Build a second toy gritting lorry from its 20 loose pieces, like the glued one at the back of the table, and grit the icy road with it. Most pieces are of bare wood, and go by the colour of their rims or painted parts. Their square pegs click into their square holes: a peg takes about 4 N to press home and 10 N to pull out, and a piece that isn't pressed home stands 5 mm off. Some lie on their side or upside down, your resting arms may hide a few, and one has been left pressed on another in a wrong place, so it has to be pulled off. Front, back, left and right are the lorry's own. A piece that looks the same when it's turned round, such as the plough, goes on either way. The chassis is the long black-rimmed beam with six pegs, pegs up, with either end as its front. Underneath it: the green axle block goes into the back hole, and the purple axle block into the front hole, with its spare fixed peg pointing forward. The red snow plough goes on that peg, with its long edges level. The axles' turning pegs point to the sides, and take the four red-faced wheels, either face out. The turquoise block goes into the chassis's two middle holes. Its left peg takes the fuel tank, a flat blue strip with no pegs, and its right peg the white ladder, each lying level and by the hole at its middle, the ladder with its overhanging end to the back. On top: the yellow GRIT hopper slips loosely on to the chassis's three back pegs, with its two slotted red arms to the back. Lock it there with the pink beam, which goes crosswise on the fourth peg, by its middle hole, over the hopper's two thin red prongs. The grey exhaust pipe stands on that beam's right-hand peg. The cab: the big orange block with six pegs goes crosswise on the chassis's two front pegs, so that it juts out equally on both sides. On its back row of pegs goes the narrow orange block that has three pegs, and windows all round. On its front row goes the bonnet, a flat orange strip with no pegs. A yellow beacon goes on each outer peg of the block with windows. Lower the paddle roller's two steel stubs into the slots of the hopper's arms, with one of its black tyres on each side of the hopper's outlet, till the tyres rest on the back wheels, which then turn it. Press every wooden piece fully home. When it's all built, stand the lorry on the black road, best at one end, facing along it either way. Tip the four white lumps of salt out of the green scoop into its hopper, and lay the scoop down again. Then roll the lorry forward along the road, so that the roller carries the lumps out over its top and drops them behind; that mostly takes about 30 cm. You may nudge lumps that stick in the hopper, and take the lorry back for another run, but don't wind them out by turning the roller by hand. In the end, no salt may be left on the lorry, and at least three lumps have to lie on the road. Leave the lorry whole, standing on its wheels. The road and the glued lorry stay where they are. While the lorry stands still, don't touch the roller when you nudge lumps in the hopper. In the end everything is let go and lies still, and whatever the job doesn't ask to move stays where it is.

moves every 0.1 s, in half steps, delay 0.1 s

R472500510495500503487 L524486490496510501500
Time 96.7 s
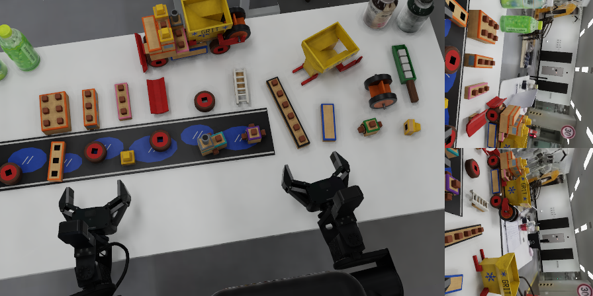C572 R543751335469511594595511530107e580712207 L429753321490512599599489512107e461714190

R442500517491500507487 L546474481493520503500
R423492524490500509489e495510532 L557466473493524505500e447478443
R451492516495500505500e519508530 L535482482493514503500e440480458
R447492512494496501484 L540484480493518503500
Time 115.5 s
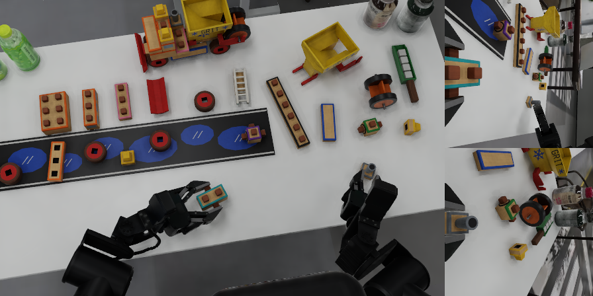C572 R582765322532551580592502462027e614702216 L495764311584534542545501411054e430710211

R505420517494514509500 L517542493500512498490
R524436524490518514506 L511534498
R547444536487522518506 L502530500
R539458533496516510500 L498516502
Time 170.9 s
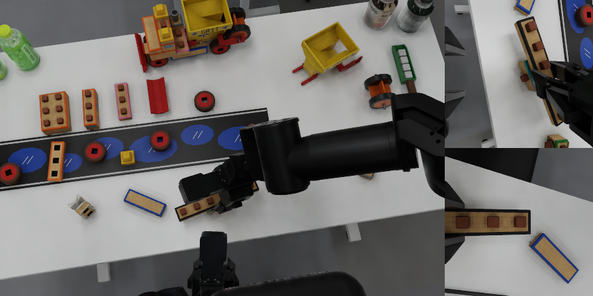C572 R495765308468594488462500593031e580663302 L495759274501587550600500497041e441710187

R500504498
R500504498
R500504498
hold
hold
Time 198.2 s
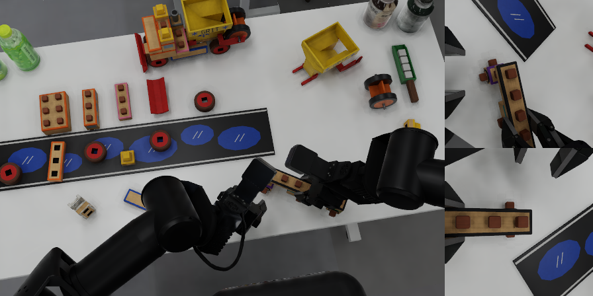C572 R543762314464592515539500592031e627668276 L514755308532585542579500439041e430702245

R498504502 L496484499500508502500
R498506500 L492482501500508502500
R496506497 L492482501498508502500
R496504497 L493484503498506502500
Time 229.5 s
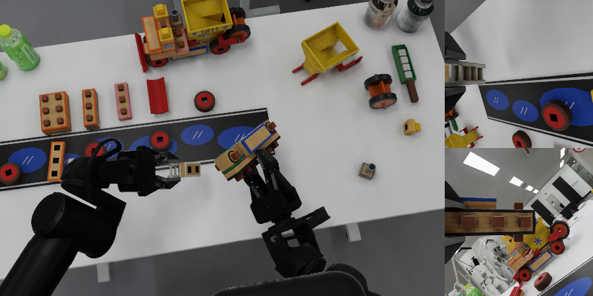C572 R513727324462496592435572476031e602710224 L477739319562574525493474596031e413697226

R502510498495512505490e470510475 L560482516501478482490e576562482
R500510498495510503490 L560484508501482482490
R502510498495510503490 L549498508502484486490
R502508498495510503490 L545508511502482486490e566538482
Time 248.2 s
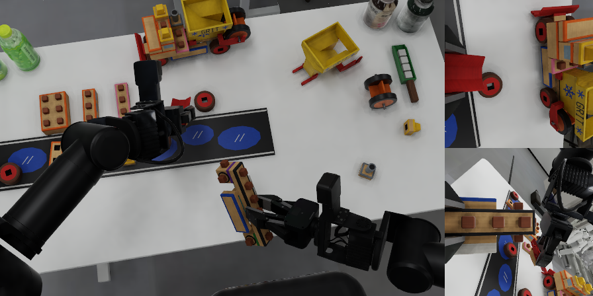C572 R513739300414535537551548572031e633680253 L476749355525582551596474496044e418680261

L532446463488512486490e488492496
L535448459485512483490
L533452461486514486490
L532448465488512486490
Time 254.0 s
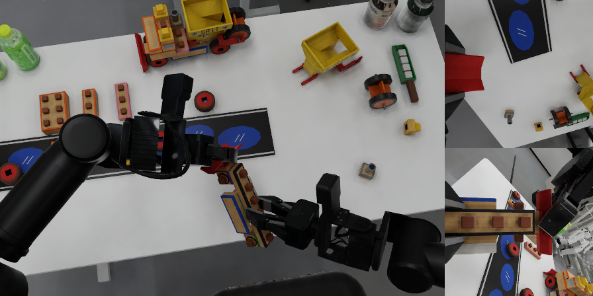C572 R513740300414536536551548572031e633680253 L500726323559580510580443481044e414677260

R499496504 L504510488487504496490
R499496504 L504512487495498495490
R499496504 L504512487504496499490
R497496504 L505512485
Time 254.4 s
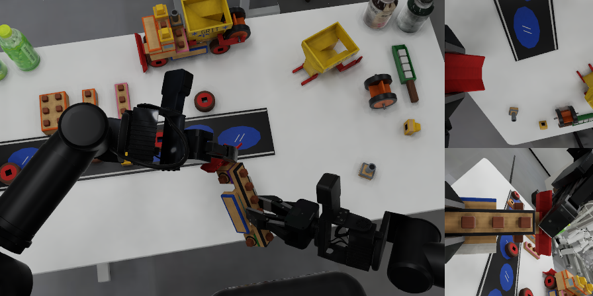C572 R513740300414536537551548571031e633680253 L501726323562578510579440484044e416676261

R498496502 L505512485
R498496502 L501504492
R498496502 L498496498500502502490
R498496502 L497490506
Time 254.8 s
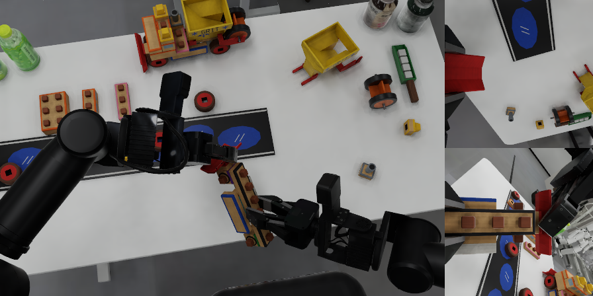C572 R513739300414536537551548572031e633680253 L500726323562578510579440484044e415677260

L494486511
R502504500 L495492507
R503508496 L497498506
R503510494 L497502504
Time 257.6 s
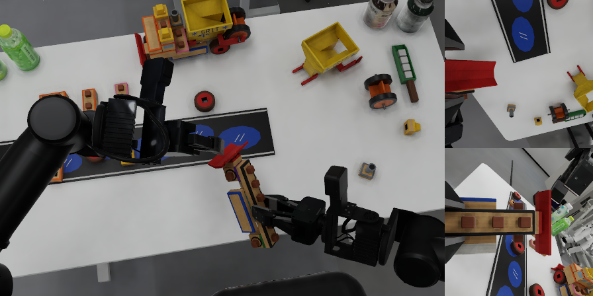C572 R517740301413538533550558564031e635677253 L492715323561579510579441484053e410671260

R525500518486504502490 L482534536522496514500
R516500513489502502490 L501536518513498508500
R514500510491500503490 L508540515511498506500
R516500511489500502490 L505554529516498511500
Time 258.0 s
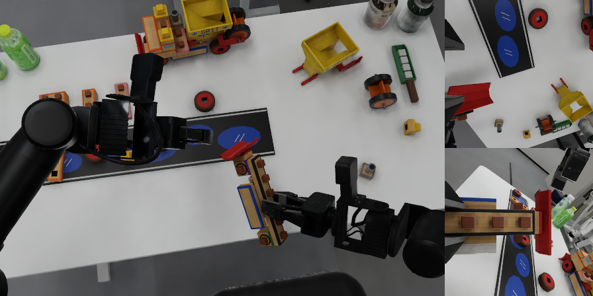C572 R521741303413540530550565557031e636674254 L487718331554581522584450480053e409671258

R520500513490502500490 L510556524514498510500
R518500513489502502490 L512556524515498509506
R520500513488502502490 L512562528516498511506
R520500513488502500490 L511560522514498510500
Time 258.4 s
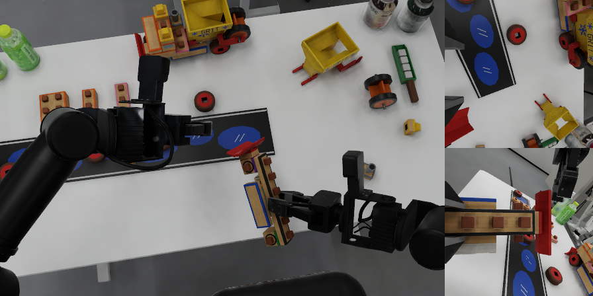C572 R525742304413542526549572548031e638672254 L486730341544582538590462477058e412676258

R518498515489502502490 L513558522515498509500
R518500513488502502490 L508564526516496511500
R518502513488502502490 L511562522513496510500
R518500513489502502490 L511564520513498510500
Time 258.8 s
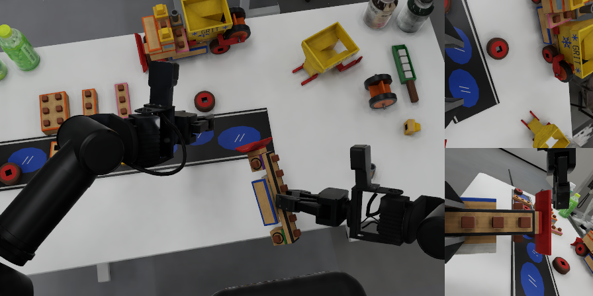C572 R528742306413543524549577541031e638670254 L486739348536579549593472477058e416681258

R520500513488502502490 L510564528516496511500e535538498
R520500513489502502490 L511564522514496510500e535538496
R520500515489502502490 L513566520513496510506
R518500511488502502490 L510566526514496510506
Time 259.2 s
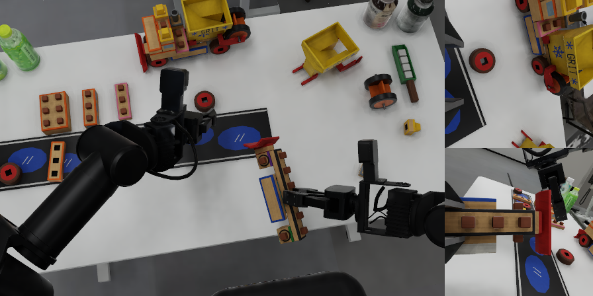C572 R533743307412543520548582532031e639668255 L485750358525573563597485478060e422687258

R516500513490502500490 L513562520513498510500
R510498512 L512544504505500505500
R509498510496500501490 L512536502503500505500
R509498508494500501490 L507536509505498505500
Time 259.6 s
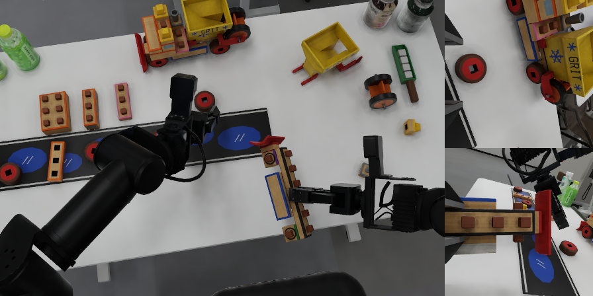C572 R535744308412544518547584526031e639667256 L485757363519569570598493480064e428691259

R509498510496502501490 L512536504505500505500
R507496509498502502490 L510532502503500505500
R505498507498500502490 L510528500502500502500
R505498507498500500490 L511524498
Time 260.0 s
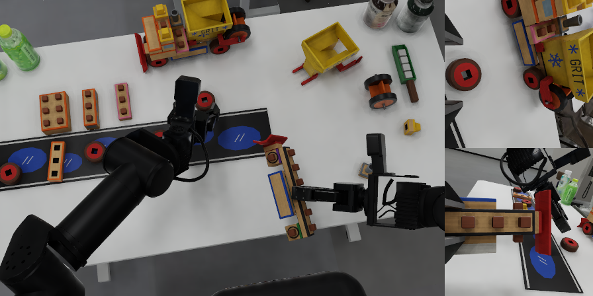C572 R537744309412544517547585523031e639667256 L485762366516566574598497481064e432692260

R503496507498500500490 L509524497502500502500
R503496507498500502490 L508522499
R505498507498502502490 L511524496500500502500
R503498507 L509520495502502502500
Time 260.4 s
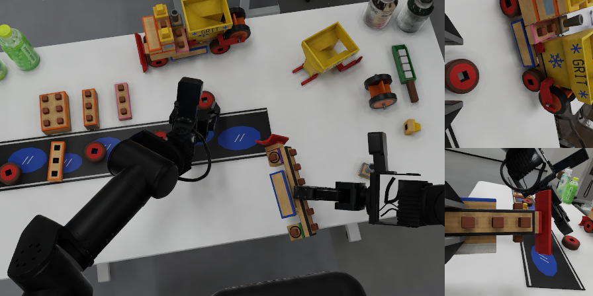C572 R537744309412544516547586521031e639667256 L485764368514564575598499482064e435693260

R501498504 L510516491
R501498504 L508514489
R499496504 L510510489
R500496502 L510508489
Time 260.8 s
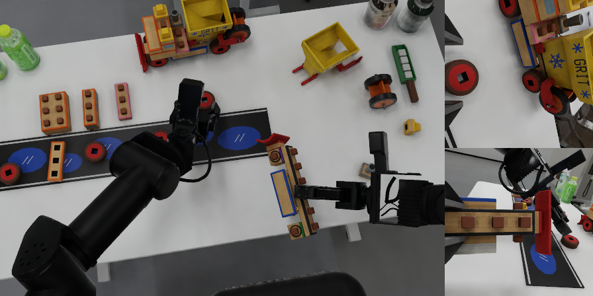C572 R538744309412544517547586521031e639667256 L485765368514563576598501482064e436694260

R500498502 L510508489
L510508489
L508508491
L505504495
L504502499
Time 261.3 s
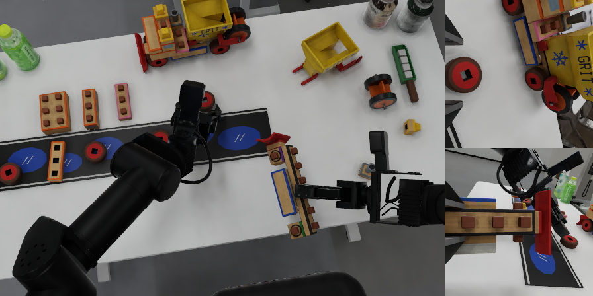C572 R538744310412544517547586521031e639667256 L486766367514564576598500481064e436694260

hold
hold
hold
hold
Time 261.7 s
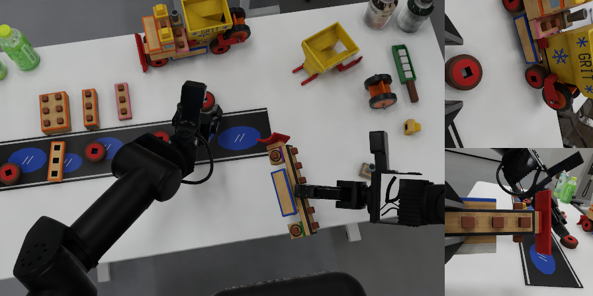C572 R538744310412544517547586521031e639667256 L486766367515564575598500481064e437694261

L500512512
L502520523
L504518527
L502512525500498500500
L502506514
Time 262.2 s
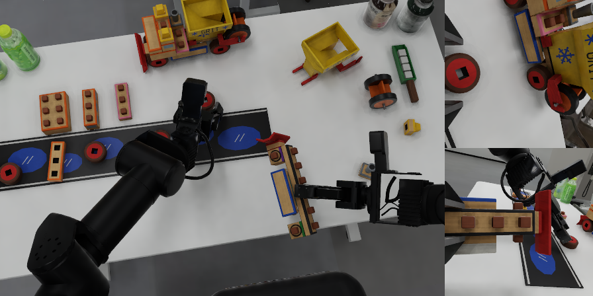C572 R538744310412544517547586521031e639667256 L487770371515565575598500481064e441694262

L502504512
L502506514
L502506514
L502506512
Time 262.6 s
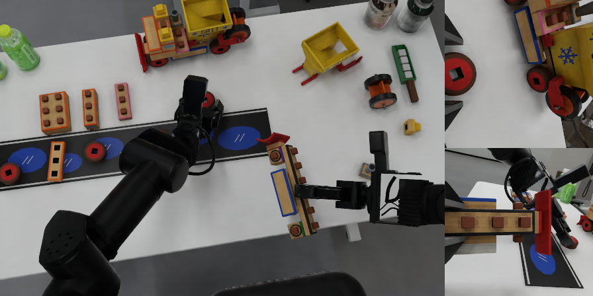C572 R538744310412544517547586521031e639667256 L487772373514565575598500481064e446693264

L502504512
L502502511
L500500510
L499500506500500500460
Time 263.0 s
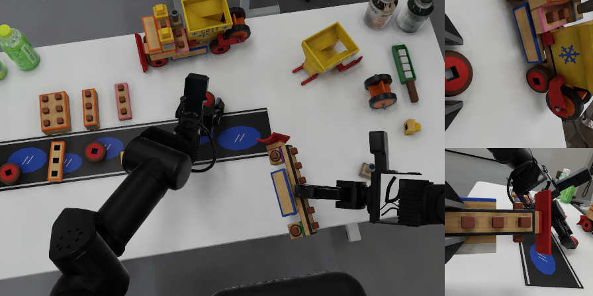C572 R538744310412544517547586521031e639667256 L487773375514565575598500481064e449693266

L499498504500500500460
L502496502502500500460
L502496502502500500460
L502498502500500500460
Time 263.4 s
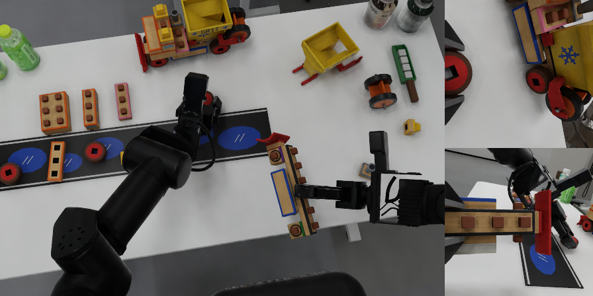C572 R538744310412544517547586521031e639667256 L487773375514564575598500481051e450693266

L500500500500500500460
hold
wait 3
R498506502496498497490 L505472493500500498490
R494512501494494497490 L511444484503500494490
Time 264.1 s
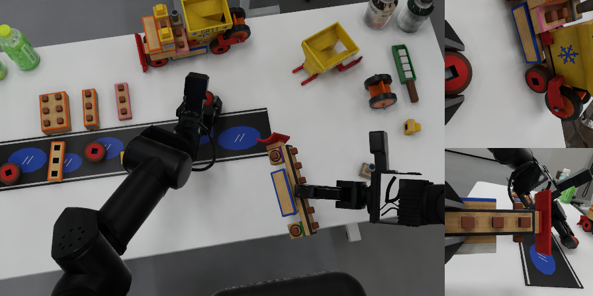C572 R537744309412544516547586521031e639667256 L488772375514565575598500482051e448693266

R493514505495494495490 L515430480503500492490
R497508506 L519436471504500490490
R499502504 L524436467504500488490
L522442465502498490490
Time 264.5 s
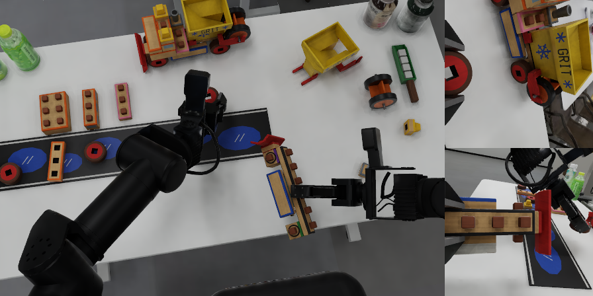C572 R536746310412546512548585520031e637669258 L491759371517562577598495482051e437693262

L527446460504498488490
L532450455507500485490
L531460448505500485490
L531460448505498485490
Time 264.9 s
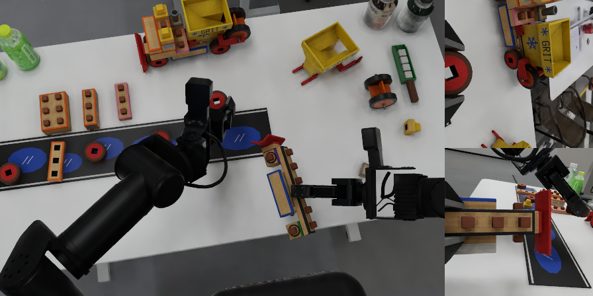C572 R536746310412547512548585520031e637669258 L496748362521557579598487483051e430695256

L535460449505498485490
L535462447505500485490
L533462447505500483490e491524458
L533462447505498483490e495524457
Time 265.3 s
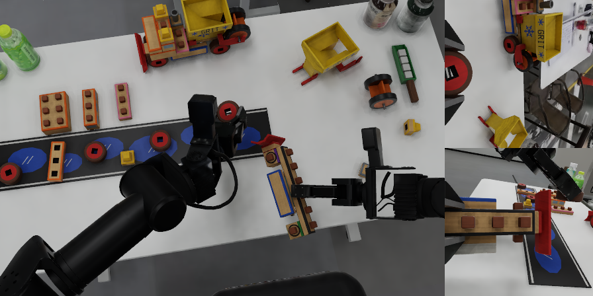C572 R536746310412547512548585520031e637669258 L504738351527550582595476483051e426698248

L533462447505498485490
L535462445505498485490
L533460447505498485490
L535462445505500485490
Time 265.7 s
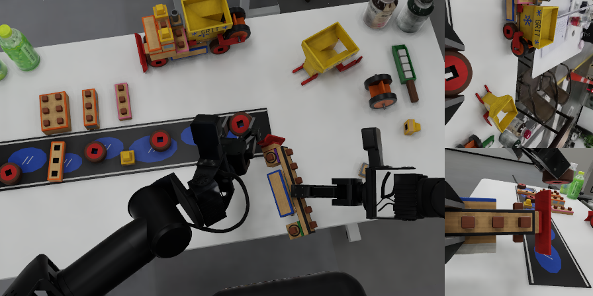C572 R536746310412547512548585520031e637669258 L510730342530545584593467484051e426701242

L533490447505500485490
L533518449505498485490
L530532452500500488490e520528453
L525526461500500490490
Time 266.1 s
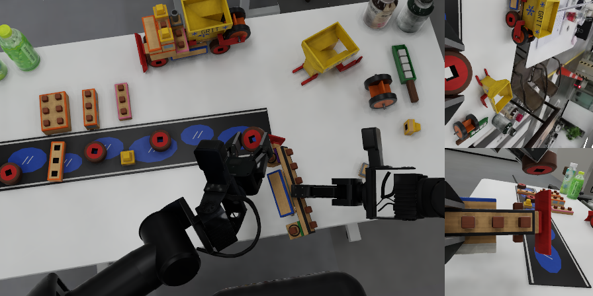C572 R536746310412547512548585520031e637669258 L516728333534537586589458483051e427705235

L515524480499498494490
L514528490
L513524496
L511520496500500498490
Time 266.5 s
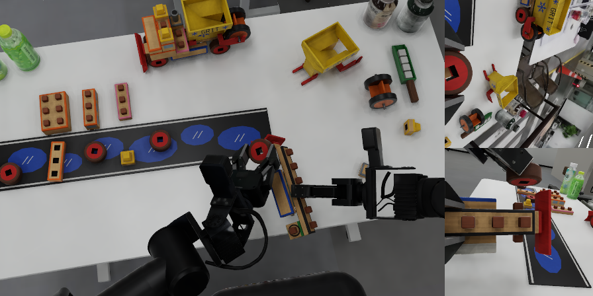C572 R536746310412547512548585520031e637669258 L519733329535536587588455484051e430708230

L511516498
L509520495
L509516497
L507514497
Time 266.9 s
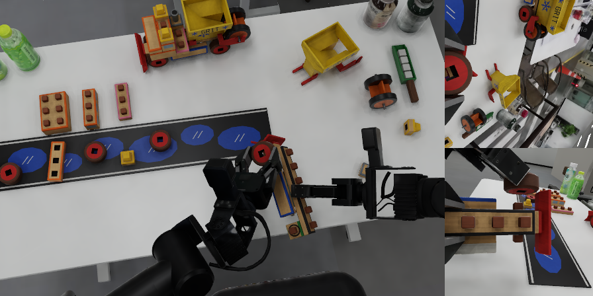C572 R536746310412547512548585520031e637669258 L520736329535535587588454484051e432709229

L506510499
L504508501
L504504499
L502502498
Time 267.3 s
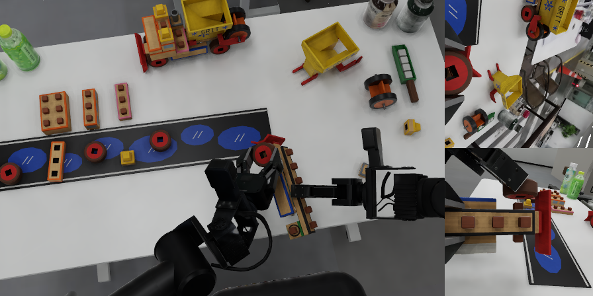C572 R536746310412547512548585520031e637669258 L521737329535535587587454484051e433709229

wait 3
L505506497500502498490
L507512493
L503512494
L503506496
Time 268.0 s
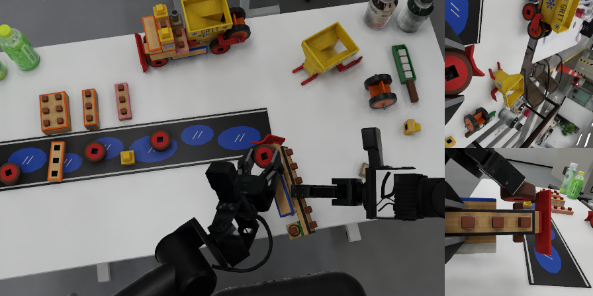C572 R536746310412547512548585520031e637669258 L522738328536535587587454483051e433710229

L502502500
L502504500
L502506500
L504506501
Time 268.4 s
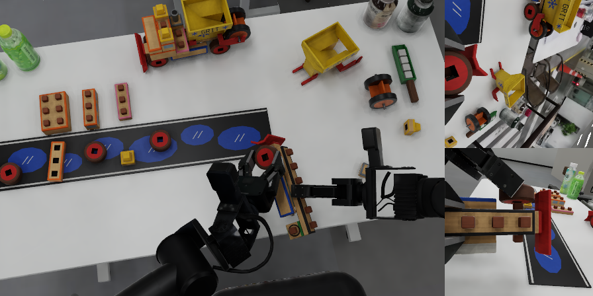C572 R536746310412547512548585520031e637669258 L522739328536535587587454483051e434710229

L504506499
L503504496
L504504499
L506502501
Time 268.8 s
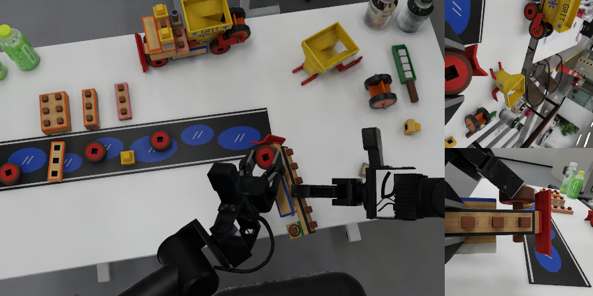C572 R536746310413547512549585520031e637669258 L522739328536535587587454483051e434710229

L504502503
L499504504
L498506502
L496508499
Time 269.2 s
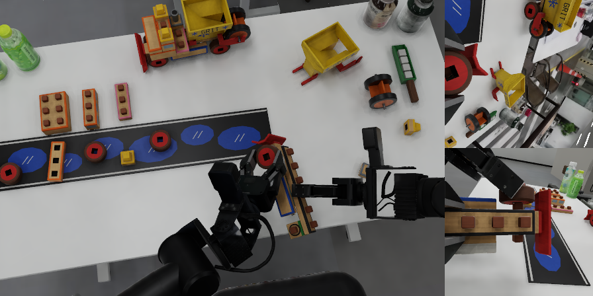C572 R537746310413547513549585520031e637669258 L523739329536535587587453483051e435710229

L498506498
L502506498
L502506498
L502506498
L500506498
L500506498
L500506498
L500506498
L502504498
L502504498
L503504496
L501504496
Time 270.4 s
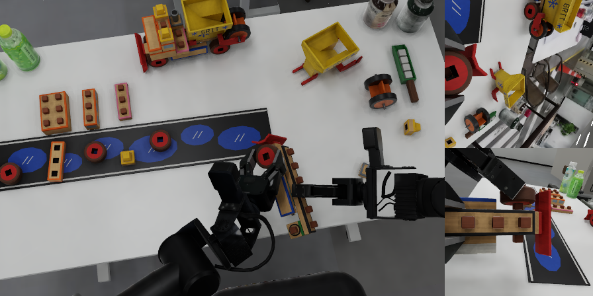C572 R537746310413547513549585520031e637669258 L523740329536535587587454483051e434710229

L500504498
L502504498
L503504496
L501504496
L501504496
L499498496
L495492495
R499494520498502500490 L493486495
R500490538498506498490 L493486495498502500490
R502490551501506494490 L492486497
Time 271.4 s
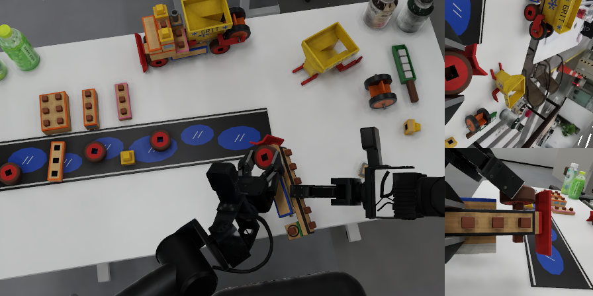C572 R535745311412547511548586518031e637669259 L521738328536536586587454483051e433710229

R508496540501506494490 L496490497
R511496542503508496490 L497492493498504498490
R510496538503506496490 L491494490
R508498536501506494490 L485492493500504498490
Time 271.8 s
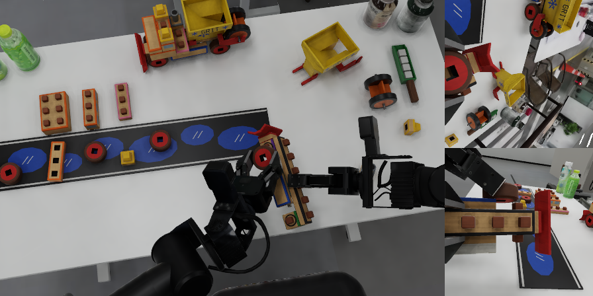C572 R534743316413547513549586517031e635670261 L520737327538536585586453482051e430709228

R511502532501506494490 L487490496499504496490
R514504529501504496490 L486490498
R514506527499504494490 L488488498500502498490
R514504529499506494490 L490488496
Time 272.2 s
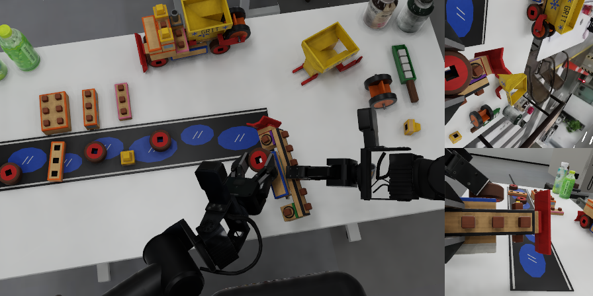C572 R534742319413548513549585516031e635670262 L518737326540537584585451481051e428707228

R514506525501506494490 L490490500500502498490
R515510519501504494490 L494492501
R514510512501504496490 L495492503
R516510513501504496490 L497490504
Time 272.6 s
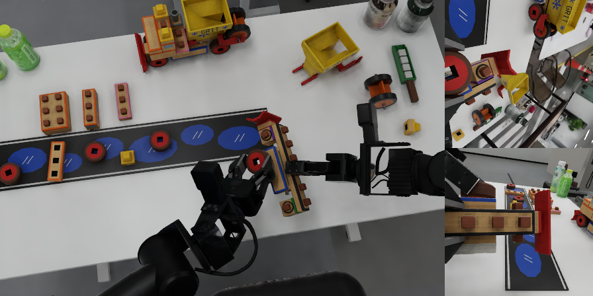C572 R533741321413548514550585516031e634670263 L517737325542538583585450480051e426707227

R516510511501504494490 L497490504
R516512511501504494490 L497490504
R513508508 L497494504
R507506505 L498496502
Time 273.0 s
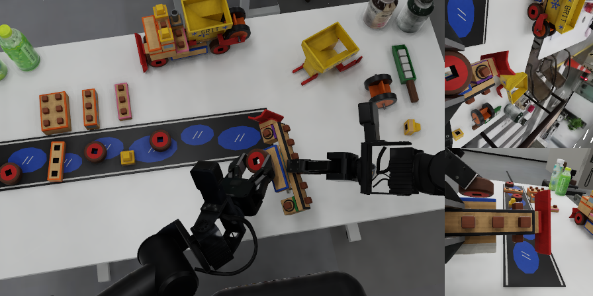C572 R535742322414549515552584515031e634670263 L517736325542537583584450480051e426707227

R504504503
hold
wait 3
R495502481 L491490507493488495490
R490502464498500498490 L480480513485476491490
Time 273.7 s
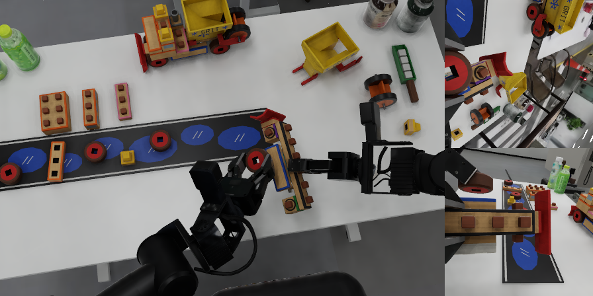C572 R535742322415550516552584515031e634670263 L516735326540538583584450482051e426707227

R491502466 L490484509491484492490
R493502470 L506502503497494495490
R493502470 L510518502494496497490
R490504464 L510522504494494499490
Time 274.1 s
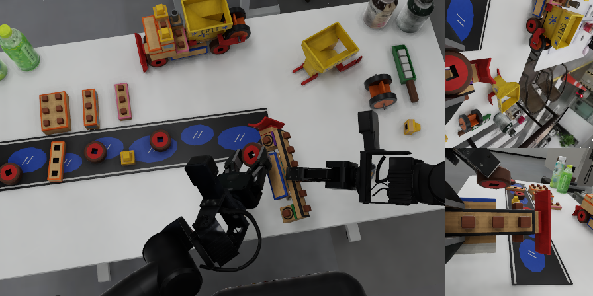C572 R534742317415551516553584515031e636669261 L515733328534540585583445493051e428708227

R494504477 L506514503
R495502481 L504510499
R497502483498500498490 L502508498
R495502479 L505508497
